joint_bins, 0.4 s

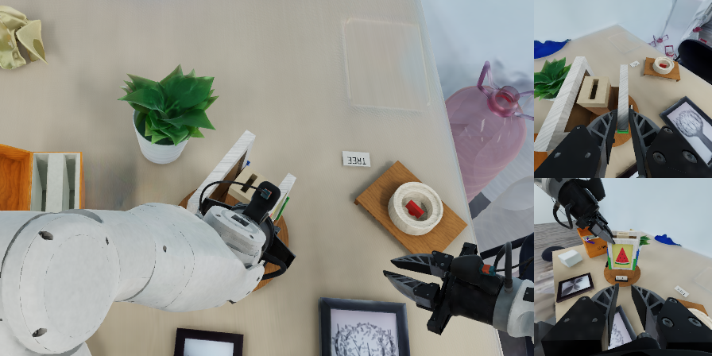R joints -90 37 50 -128 84 -26 23, 336 -217 232, 50 70 -51, 82 -57 1, 19. L joints 131 76 -123 -121 -146 -3 18, 425 -16 220, 51 -40 -76, -61 -79 0, 15. Camera 11 193 1170, 45 -21 -87, -9 -98 19

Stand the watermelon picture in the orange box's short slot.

128 128 128 128 128 128 128 65 94 115 117 128 111 166 122 0
